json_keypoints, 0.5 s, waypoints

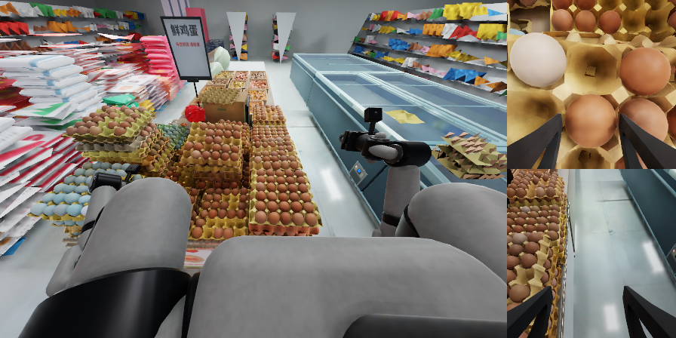R 546 -319 421, 91 -7 -41, -8 -100 0, 60. L 450 582 172, 47 -2 -88, -3 -100 0, 48. Base. Camera 62 62 738, 70 0 -72, 1 -100 1
{"right": {"points": [437.3, -310.3, 469.9, 549.4, -279.0, 420.7, 543.3, -358.2, 420.4]}, "left": {"points": [393.6, 584.3, 278.3, 448.8, 548.2, 172.4, 450.9, 616.5, 172.3]}, "base": [0.0, 0.0, 0.000]}

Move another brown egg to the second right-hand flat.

{"right": {"points": [437.3, -310.3, 470.0, 549.5, -278.9, 420.7, 543.3, -358.3, 420.5]}, "left": {"points": [394.8, 584.5, 271.8, 450.5, 551.0, 166.1, 452.7, 614.0, 166.2]}}
